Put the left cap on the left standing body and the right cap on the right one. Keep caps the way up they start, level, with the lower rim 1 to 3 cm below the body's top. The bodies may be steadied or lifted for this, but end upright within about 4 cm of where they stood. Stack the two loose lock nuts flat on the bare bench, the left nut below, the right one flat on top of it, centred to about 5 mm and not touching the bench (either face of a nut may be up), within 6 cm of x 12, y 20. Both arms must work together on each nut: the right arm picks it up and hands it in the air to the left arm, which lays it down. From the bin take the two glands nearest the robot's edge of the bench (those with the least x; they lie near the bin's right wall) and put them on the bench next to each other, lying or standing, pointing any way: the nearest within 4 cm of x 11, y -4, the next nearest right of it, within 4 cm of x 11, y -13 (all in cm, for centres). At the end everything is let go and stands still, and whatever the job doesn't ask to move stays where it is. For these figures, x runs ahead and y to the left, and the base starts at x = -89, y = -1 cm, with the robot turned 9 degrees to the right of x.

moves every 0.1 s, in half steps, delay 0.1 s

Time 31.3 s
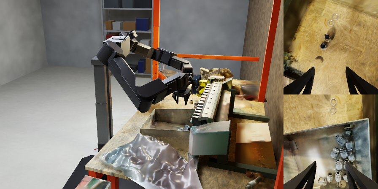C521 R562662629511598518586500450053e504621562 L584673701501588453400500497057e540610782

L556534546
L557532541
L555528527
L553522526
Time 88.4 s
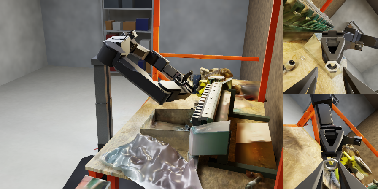C521 R574655704505500600571430497026e530624597 L575656706496502400429430501045e529618791

L493496481
L493496481
L494498485
L497498492
hold
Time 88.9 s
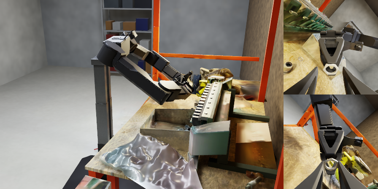C521 R574655704505500600571430497026e530624597 L574656704495501400429430503045e529619790

hold
hold
L500498498500500500460
L500498500500500500460
L500498500500500500470
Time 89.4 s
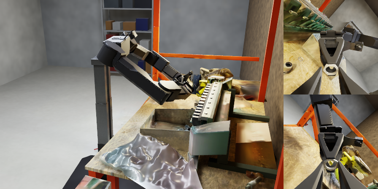C521 R574655704505500600571430497026e530624597 L574656703495501400429430503027e529619790

L500498500500500500475
L500498500500500500475
L500498500500500500475
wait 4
R500498500500500500519
R500498500500500500519
R500496500500500500517
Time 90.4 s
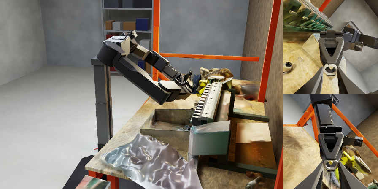C521 R574655704505500600571430497034e530624597 L574656703495501400429430503025e529619790

hold
hold
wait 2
R498498474498502502500 L502500526506500499490
R498498448495504505500 L502502550512502498490
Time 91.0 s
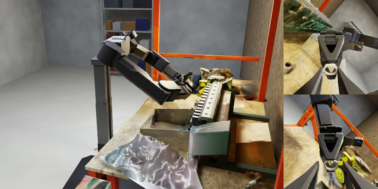C521 R574655704505500600571430497043e530624596 L573656703494501400429430504025e529619790

R500500437486514512500 L508504562525502494490
R505498442479522518500 L518508572539500490490
R494488461481518519500 L521500568539502488490
R493488467481516519500 L514502561537504488490
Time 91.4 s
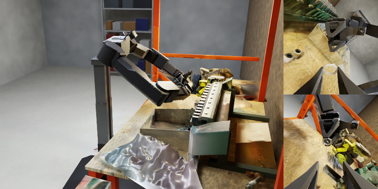C521 R575658693516514598578438495043e526622587 L573660712491519402427432494025e528614794

R497498466481516519500 L508510549537504490490
R501502465480518517500 L509506545537504490490
R503508469479518518500 L511504541537506488490
R501510471479518520500 L510506539537506488490
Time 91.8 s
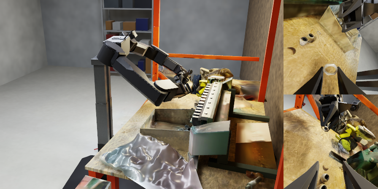C521 R575660687526532591587450492043e524619581 L574665720488546412422441480025e527607797

R507512470479520520500 L511510541535504488490
R507516468479518520500 L511512543535504488490
R509518468479518520505e495498493 L511514545537504490490
R509518468479520520505e495500495 L511512543537506488490
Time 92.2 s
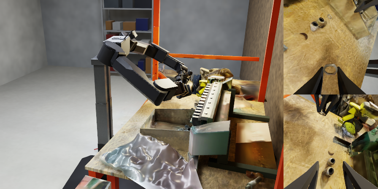C521 R576665681532552579592463487044e523617579 L575672727488569428417453469025e527603798

R509518470481522521500 L509512543535506488490
R501526471477520522500 L509512543535504490490
R505526471477520522500 L509514545537504490490
R506522477479518522500 L509512543535506488490
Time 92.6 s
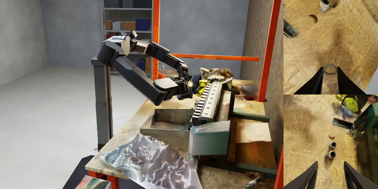C521 R578671674534569563594476476047e523617579 L576678734490586450413468463025e528601798

R509520478479518520500 L508512539535506490490
R509522482479520520500 L508514539535506490490
R507526483477520522505 L509514531535506488490
R507526483477518522505 L509516529535506490490
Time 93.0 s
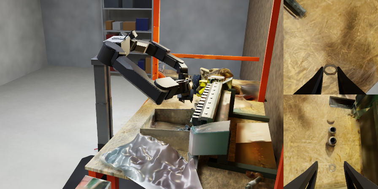C521 R579676668530583546593486465048e525617581 L577684743495597476410485459025e529600797

R511528480477518520500 L507520519531508491490
R513532478477520520500 L510526511529508491490
R509532480479518520500 L503542504516506497490
R506524489484514515500 L499554496
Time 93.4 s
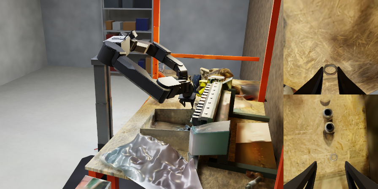C521 R580682663521594528588494454051e528617586 L579691748500600499408500462025e531602795

R507516491487510510500e507506521 L498560511
R505514493489508510500 L495556519
R506508499497506505500 L499530516
R502518498491510509500 L499520508
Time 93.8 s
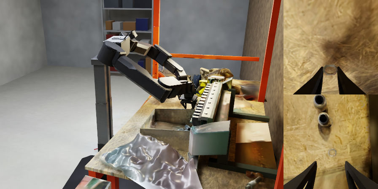C521 R581685661516597519585496448051e530617590 L579700748500600499407500463025e533606791

R496526490486514516500 L501518506
R499528496486512516500 L497522507
R498520498491506509500 L495514507
R497518496493506507500 L497506507
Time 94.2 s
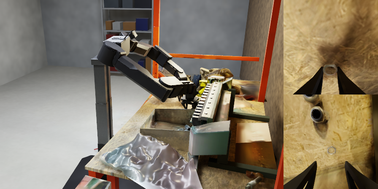C521 R582688659510599511581498442051e532618593 L579703748500600499407500462025e534608790

R495520493491508509500 L499502506
R495522497490508512500 L499502506
R496522501490508512500e517486528 L499502506
R498520498491508509500e517482528 L499502506
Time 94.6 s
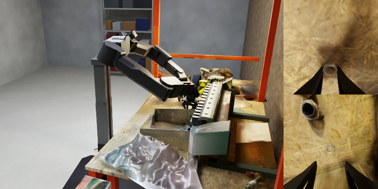C521 R581691658503600505578500437051e533618596 L579704748500600499407500462025e534608790

R505510491490504504500 L499500504
R507498495
R504496499
hold
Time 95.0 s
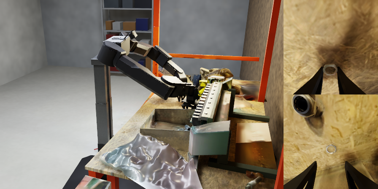C521 R581693657501600501576500435051e534617599 L579704749499600500407499462025e534608790

R502498502
R502498502
hold
hold
hold
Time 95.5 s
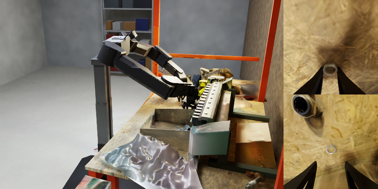C521 R581693657500600501576500435051e535617599 L579704749499600500407499462025e534608790

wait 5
R498518500500496500500 L502498500500500498540
R496534501500492500500 L502498500500500498540
R494538499498494502500 L500496500500500500539
R491538495 L500496500500500500519
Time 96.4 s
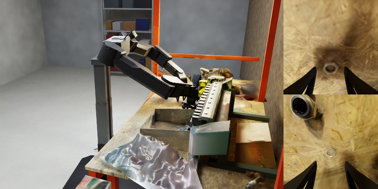C521 R581696658501600501578500438051e535617601 L579704749500600500407500462057e534608790

R493536497 L500498500500500500505
R493530497
R493526497
R493524497
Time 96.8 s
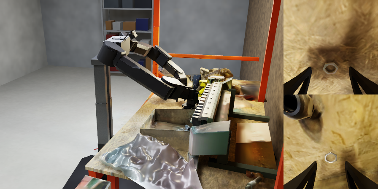C521 R581701658500600501578501438051e535619603 L579704749500600500407500462068e534608790

R491518497
R491518497
R494520499e501502508
R492522499e502502510
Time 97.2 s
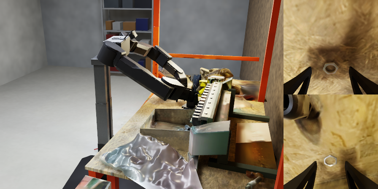C521 R582703657500600501578500438051e535620604 L579704749500600500407500462068e534608790

R492514499
R496504501
R496502501
R496504501
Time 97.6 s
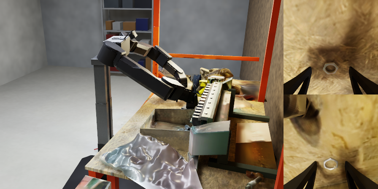C521 R581705657500600500579500438051e535620605 L579704749500600500407500462068e534608790

R496504501
R496502501
R496502501
R496502501
R496502501
R496502501
R496500501
R496500501
R496500501
R496500501500500500460
R496500501500500500460
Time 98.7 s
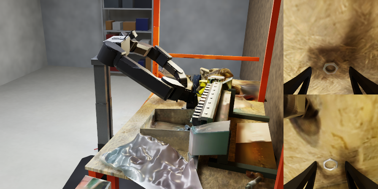C521 R581705657500600500579500438044e535620605 L579704749500600500407500462068e534608790

R496500499500498500463
R497500496498500500475
R499500496498500500475
R497502496500500500475
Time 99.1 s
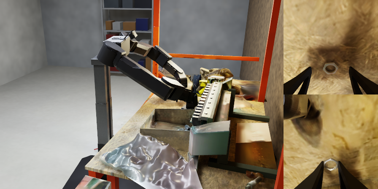C521 R581705658500600501579500438026e535620604 L579704749500600500407500462069e534608790

R498464498 L500462500496500501500
R498426498 L500428498492498501500
R507402507 L508424499484498499500
R524390508503498491490 L516434510477494498500
R521392515503498493490 L510452511476492502500
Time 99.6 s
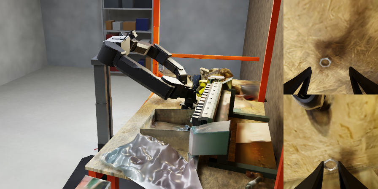C521 R578697658497600499579501438026e535617601 L577697746496600492407493463069e533605792

R512428512503498495490 L512468514488494500500
R514450512514492486490 L516462514482490501500
R514456510523484478490e494466461 L512450498468490503500
R510454511524480474490e491468455 L515448504468488503496
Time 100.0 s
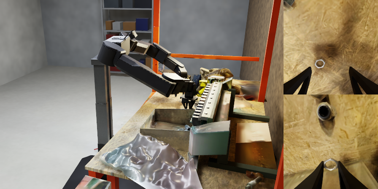C521 R578687662503600506582502442026e536612598 L575691743491596474409482464069e531603795

R510452513520480472490 L512452500466486503500
R506454525522478474490 L511456492466486503494
R502456528524478476490 L505458491467488507500
R506456525524482476490 L499466494469490507495
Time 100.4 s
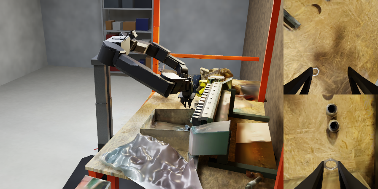C521 R578682667517595524589496455026e533610591 L577682737489585449412468465063e529602797

R504458524522482476490 L497470494469488507500
R500462526524480476490 L496468490465488510495
R500460528524480476490 L497468492467488509500
R502462524522482476490 L500470490469488509495
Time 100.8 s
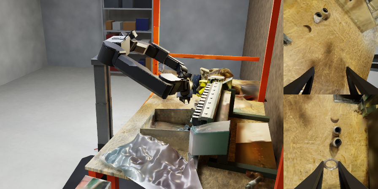C521 R577677674527586544594487468026e531611587 L575675731487568427417453471057e528604797

R504462526524482476490 L495468485467492507500
R502462526524482476490 L497468482465492508495
R503462522523482478490 L499470480465490510500
R503460522523480478490 L498472472465492508495
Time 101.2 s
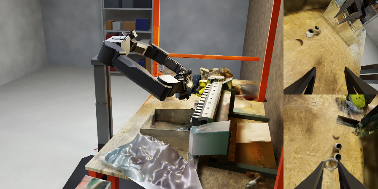C521 R576673681531571563595477479026e529613585 L575667727488546412422441480051e527606797

R508460523522482474490e489512492 L495470466463494508500
R509464521522484476490e489514494 L495472470465492510495
R505466521525484480490 L496474474465492510500
R513466518522484476490 L495470470463494508500
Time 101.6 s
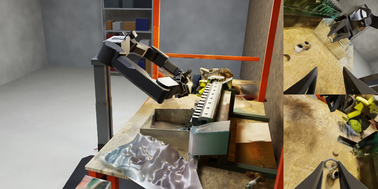C521 R573668688529553580593464489026e527617584 L574661721491520402426433493045e528611795

R517464519522486476490 L498472462465494508500
R514468522521486476490 L498480474479496505500
R509468529522482476490 L496494490494500501500
R510466535524482476490 L500494502
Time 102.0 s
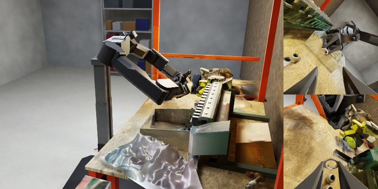C521 R573663692524534591587451495026e527619585 L574657715494501400429429503044e528616792

R513470530522484476490 L500494502
R513476528519484481490 L498494500
R516478524516488483490 L498494502
R518480521512492484490
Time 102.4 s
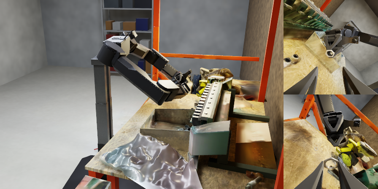C521 R572659698515514598579439497026e528621589 L574656715495501400429430503044e528616792

R514486512507496491490
R514488510505496491490
R514484512508494489490 L500496502
R513484516508494489490
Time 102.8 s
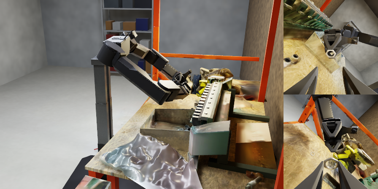C521 R573657701510507599575434497026e529622593 L574657715495501400429429503044e528616792

R511486518508494489490
R511486516509494491490
R514490510503498493490
R513492504
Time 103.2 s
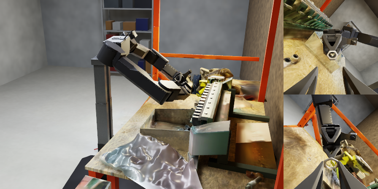C521 R573656704505500600572431496026e531623596 L574657715495501400429429503044e528616792

R512490500
R512488500
R510488500
R509486503
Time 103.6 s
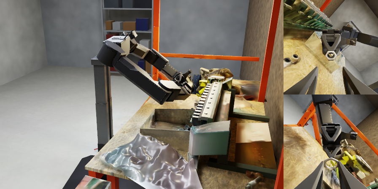C521 R573657704506500600572430496026e531623597 L574656715495501400429429503044e528616792

R506488501
R506488501
R506492499
R504494499
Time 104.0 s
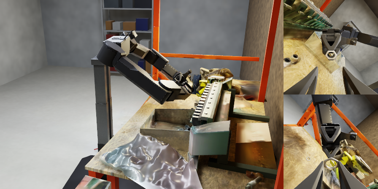C521 R573656704505500600571430496026e531623597 L574656715495501400429429503044e528616792

hold
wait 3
L501496480
L500494464
L496488460
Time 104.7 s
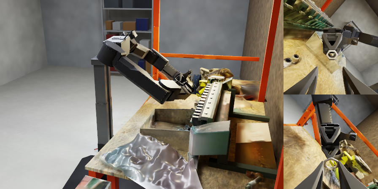C521 R574656704506500600571430496026e531623597 L574657714496502400429430502044e528616792

L493492469
L495494470
L498498472
L498496472
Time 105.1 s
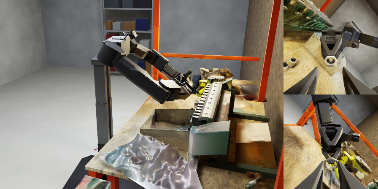C521 R574656704506500600571430496026e531623597 L574656710496501400429430502044e528617792

L496496474
L496498478
L496498478
L496498476
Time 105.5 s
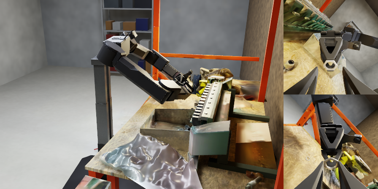C521 R574656704506500600571430496026e531623597 L574655707495501400429430502044e529617791

L496498476
L495498483
L496500488
L499500492
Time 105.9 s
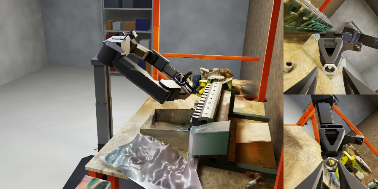C521 R574656704506500600571430496026e531623597 L574655704495501400429430503044e529618790

L499500492
L499500492
hold
hold
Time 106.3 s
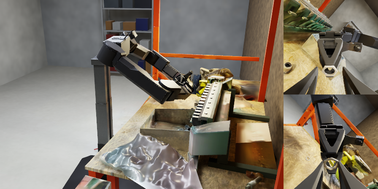C521 R574656704506500600571430496026e531623597 L574655703495501400429430504044e530618790

hold
hold
L500498500500500500460
L500498500500500500460
L500498500500500500471
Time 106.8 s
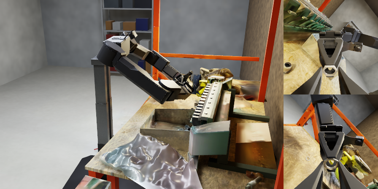C521 R574656704505500600571430496026e531623597 L574655703495501400429430503027e530618790

L500498500500500500475
L500498500500500500475
L500498500500500500475
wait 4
R500498500500500500519
R500498500500500500519
R500498500500500500517
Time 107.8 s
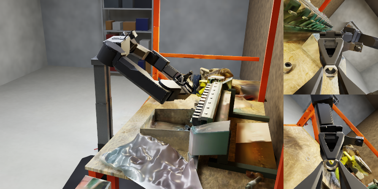C521 R574656704505500600571430496034e531623597 L574655703495501400429429503026e530618790

hold
hold
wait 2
R497498470498500500500 L502498526506500499490
R497500442494500501500 L502502552512502498490
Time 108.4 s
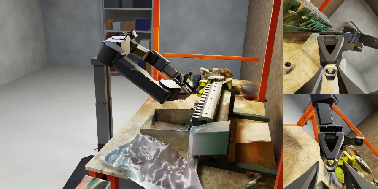C521 R574656704505500600571430496043e531622596 L573656703494501400429430504025e529618790

R495500416481504505500 L508502564521502495490
R495504408469508507500 L518508572535500490490
R486492439480502503500 L521494553527498492490
R472494454479500505500 L516498546525500492490
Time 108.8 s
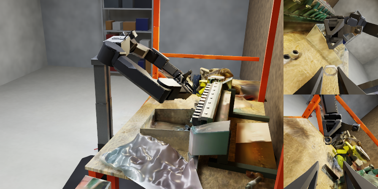C521 R575656690509515599573431503043e528616586 L573658711490516402427431496025e528614793

R461508449467502509500 L508514551533504491490
R454500430467502507500 L513512555537504488490
R461498421467506507500e465458435 L515506552537502488490
R466500453481502505500e473480460 L511496531521500493490
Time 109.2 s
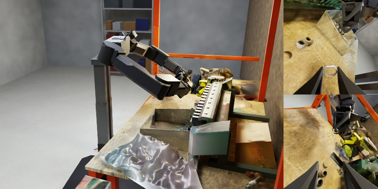C521 R569658679511538592577438516043e525608577 L574664719489539409423438483025e528608796

R465494461485500506500 L505500530519504493490
R461502448471504509500 L506516539531506491490
R472494454480502503500 L513502532521500493490
R469498448481502505500 L512500535521500493490
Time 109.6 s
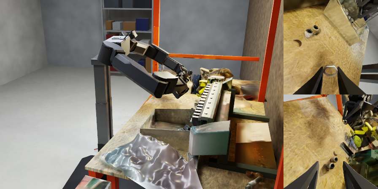C521 R564658670511553584580445524043e521603570 L574669724487555417420445476025e528605797

R458512442469504509500 L509514541533504491490
R466502455481502505500 L509502533521502493490
R472496450481504505500 L511498533519502493490
R460508440469504509500 L511514543531502491490
